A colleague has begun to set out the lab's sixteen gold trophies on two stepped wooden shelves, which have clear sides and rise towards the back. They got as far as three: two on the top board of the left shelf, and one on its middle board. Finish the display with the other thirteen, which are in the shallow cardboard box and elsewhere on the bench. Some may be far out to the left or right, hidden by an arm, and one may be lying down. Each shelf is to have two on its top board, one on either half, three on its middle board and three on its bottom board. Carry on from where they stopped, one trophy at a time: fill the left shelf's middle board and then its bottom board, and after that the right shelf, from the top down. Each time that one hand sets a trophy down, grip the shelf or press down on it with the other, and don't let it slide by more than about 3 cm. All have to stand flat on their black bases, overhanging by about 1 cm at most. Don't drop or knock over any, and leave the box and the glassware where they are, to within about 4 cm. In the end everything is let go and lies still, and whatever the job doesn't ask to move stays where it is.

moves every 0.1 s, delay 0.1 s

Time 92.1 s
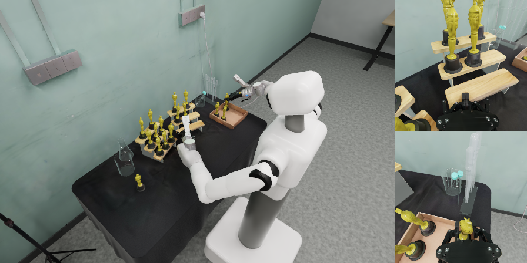C544 R554752606423553534541500591028e655696525 L480760524480537591598500522000e517721390

R499498500501500500473
R499498500501500500473
hold
hold
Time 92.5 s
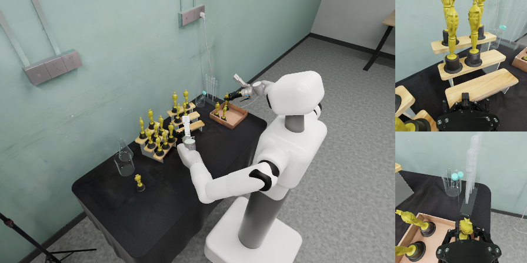C544 R554752606423553534541500591028e655695525 L480760524480537591598500522000e517721390

hold
R500494499
R500488497
R496477490501502501490
R492468483501504501490
